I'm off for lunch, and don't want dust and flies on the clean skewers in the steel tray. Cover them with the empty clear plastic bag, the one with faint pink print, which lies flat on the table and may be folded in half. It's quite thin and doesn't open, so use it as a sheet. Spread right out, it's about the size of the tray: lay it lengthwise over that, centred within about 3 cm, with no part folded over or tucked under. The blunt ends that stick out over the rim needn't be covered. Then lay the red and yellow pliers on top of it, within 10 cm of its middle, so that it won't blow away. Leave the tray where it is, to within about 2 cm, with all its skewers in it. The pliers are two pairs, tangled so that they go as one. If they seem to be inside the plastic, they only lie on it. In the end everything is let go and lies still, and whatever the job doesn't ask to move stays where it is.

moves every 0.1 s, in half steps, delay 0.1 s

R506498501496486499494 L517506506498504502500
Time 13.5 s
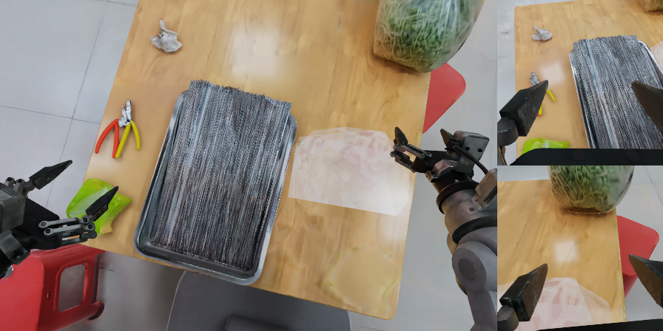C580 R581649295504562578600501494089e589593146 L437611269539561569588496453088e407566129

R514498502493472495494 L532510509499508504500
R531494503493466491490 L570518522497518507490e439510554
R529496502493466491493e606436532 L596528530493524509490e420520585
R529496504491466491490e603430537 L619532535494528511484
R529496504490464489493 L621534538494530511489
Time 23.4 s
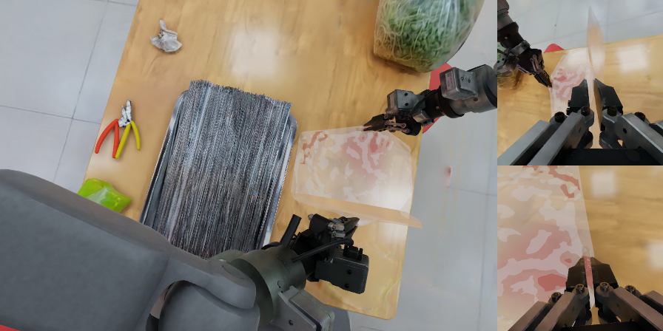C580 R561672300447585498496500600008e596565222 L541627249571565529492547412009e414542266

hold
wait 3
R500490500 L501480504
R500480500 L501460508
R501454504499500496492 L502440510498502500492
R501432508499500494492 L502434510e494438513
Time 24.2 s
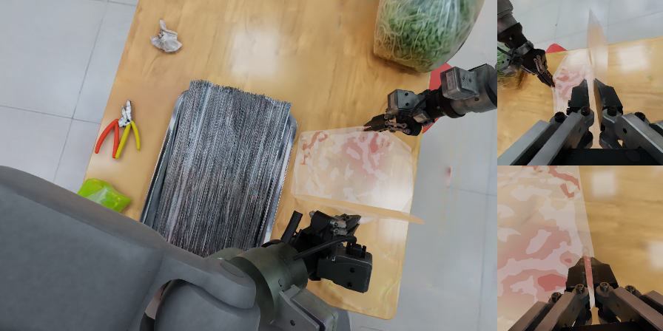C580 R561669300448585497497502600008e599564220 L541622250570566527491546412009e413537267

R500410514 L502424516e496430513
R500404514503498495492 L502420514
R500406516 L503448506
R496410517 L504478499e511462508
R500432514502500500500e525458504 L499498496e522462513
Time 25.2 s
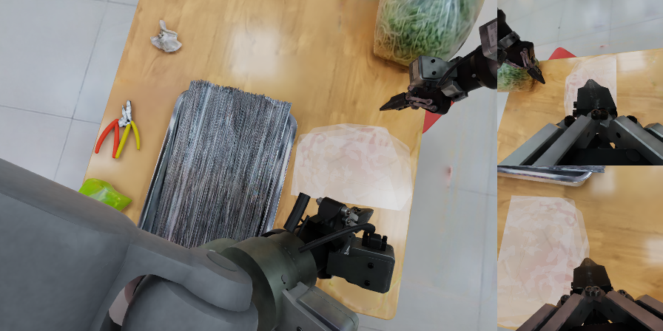C580 R561646303450587497496501600000e609554218 L541609253570566528492546411000e414522270

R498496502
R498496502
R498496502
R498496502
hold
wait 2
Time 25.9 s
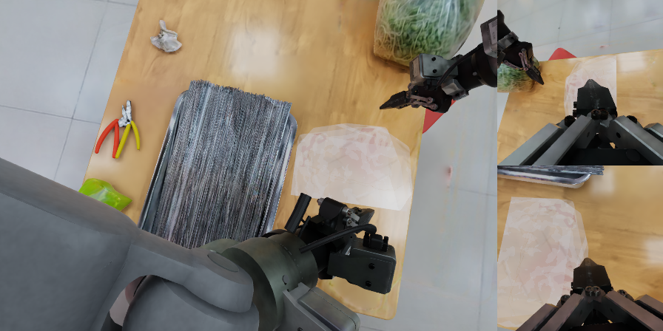C580 R560645303450587497496501600000e610554218 L541608253570566528492546411000e414522270

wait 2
R516500498500502500514 L502508510498500502514
R530502495500504500507 L503516520496498503506
R567504490500510502511 L507534545491494505510
R593506484501514504506 L509550561485490510505e530482514
R616510480500518502516 L512560579483488511513e539484516
R618510480500518502513e534484469 L513564583485488510510
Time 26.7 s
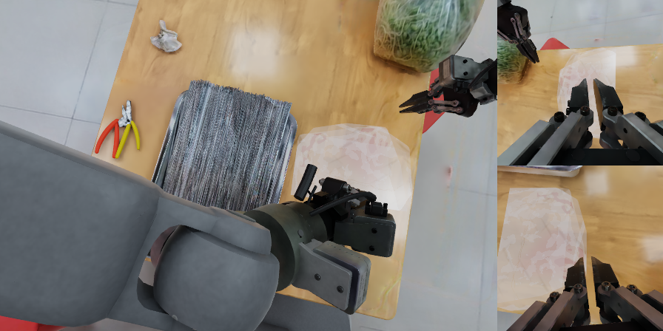C580 R576645301448586503505500600014e614553213 L543618261565573522494535406012e419522271

R612510481500516502518e529482475 L509572586486486512507
R612510481500516500512 L512572579486488512500
R583506487500512500511 L510572581485488510500
R557506489500508500506 L508572582485488510500
R523504494 L508574580483488511500
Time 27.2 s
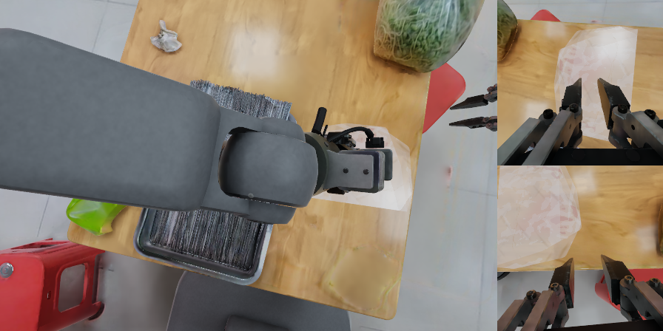C580 R597646298447584509516499599034e619550208 L546636279555582517500520402019e429525274

R511504494 L510574579483488511500
R503504495 L509574584485486510500
R503504495 L508574582485486510500
R504502497e503488504 L508572578485488510500
Re503486506 L506568576488488512500
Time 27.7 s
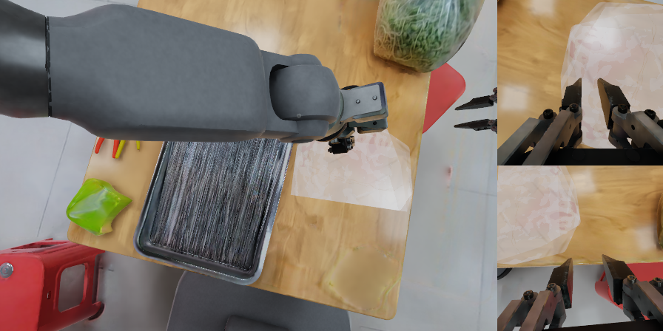C580 R598646298446584509516500599035e619550208 L549654295547588507507504400019e442533275

R506502499 L499550561493490509500
L496534543495494505500
L495516521
L496506513
L499500504
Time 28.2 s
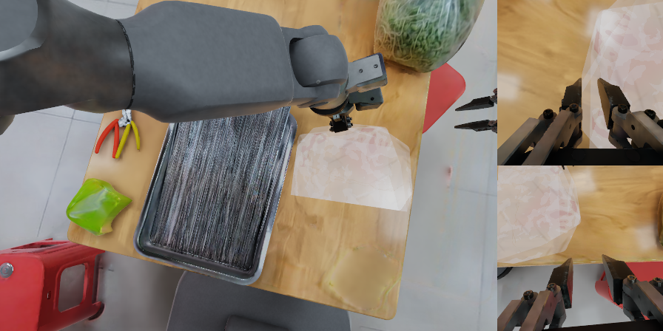C580 R598647298447585509516500599035e619549208 L550662303542590505512500401019e451538274

L498500502
hold
hold
L500520502500498502500
L503540504500496502500
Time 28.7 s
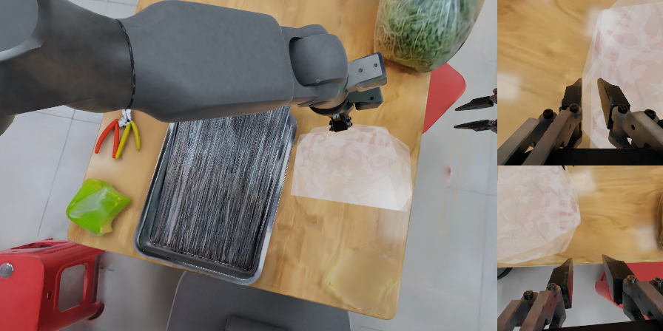C580 R598646298447584509516500599035e619549209 L550662303542591505512500401019e451539274

L502546500
L498540502500496500500
L499530504e502532490
L498528502e500530490
L500514500
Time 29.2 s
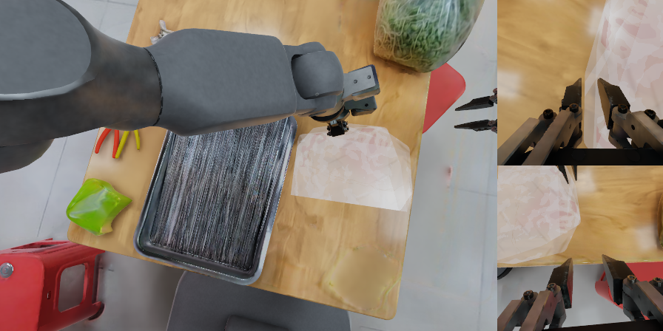C580 R598646298447584509516500599035e619549209 L550672303542591506514500401019e454545272

L500504502
L500500502502500500481
L500500502502500500481
L500500498500500500488
L500500498500500500492
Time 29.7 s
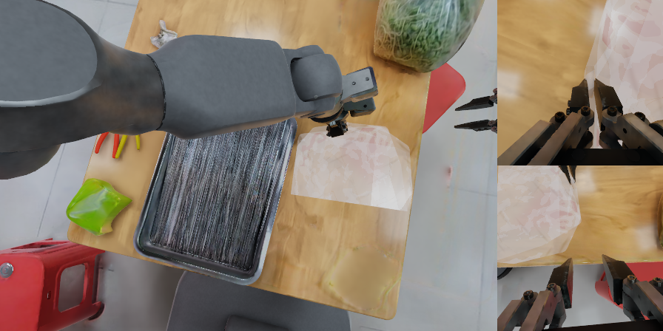C580 R598646298447584509516500599035e619549209 L550672304542591507514501401009e454547271

L500500498500500500492
L498502500500500500492
hold
hold
hold
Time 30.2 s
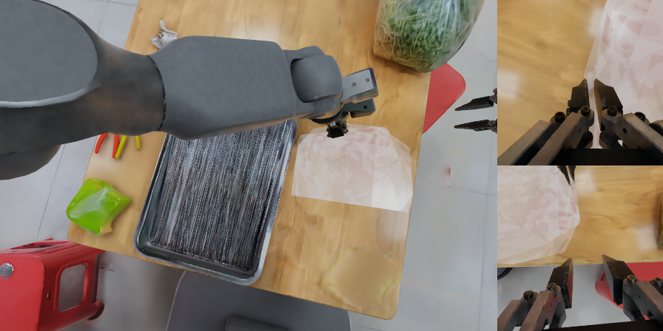C580 R598646298447584509516500599035e619549209 L550672303542591506514500401009e454547271

hold
hold
L500484500502500498492
L500470498503500495492
L502436490507502491492
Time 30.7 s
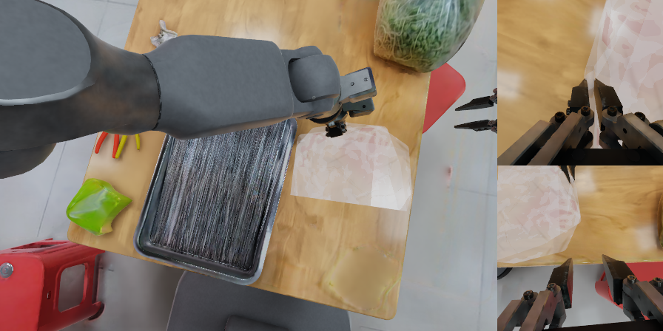C580 R598646298447584509516500599035e619549209 L549670304543590508515502401009e450545272

L507410479510504484492
L507396465511506482492e412466505
L505396451511508482492e411470499
L504400433511510482492
Re503486506 L503404427516512483492
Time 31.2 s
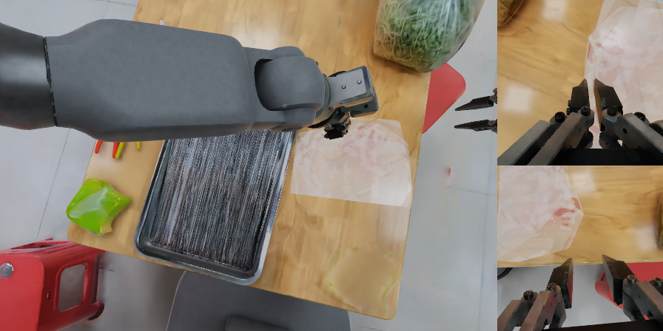C580 R598646298447584509516500599035e619548209 L548647298555582516513511401008e432537273

R486506502500498500500e498488510 L499416413516514485492
R478514499498494498500 L497422403516516485492
R438526507498488500500 L492436396516516487492
R413536511500484500500 L490446392517514489492
R395544512500480500500 L488462384521514493492e463518483
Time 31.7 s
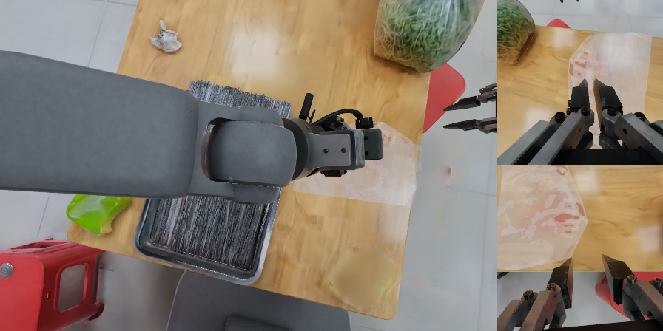C580 R590650300448585506510499599035e615549214 L546630279565572523504527404008e418533270

R392550506498480500500 L486472381523514492492e473532484
R394548510498480502500 L487488375521512493492
R400546509498482502500 L485496385524512496492
R428534505498488500500 L490504406518510497492
R450524502498492500500 L494504432510508498492
